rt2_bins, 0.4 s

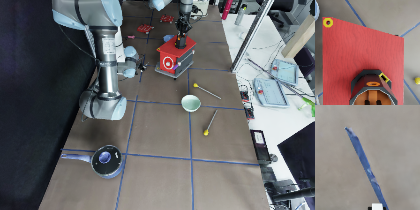R 211 -96 39, 16 42 -89, -93 36 1, 15. L 503 -35 331, -1 -1 -100, 80 -60 0, 12. Camera 404 -1125 1024, -3 57 -82, 100 7 1

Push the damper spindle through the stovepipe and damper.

0 128 128 135 128 128 128 255 128 128 128 128 128 128 255
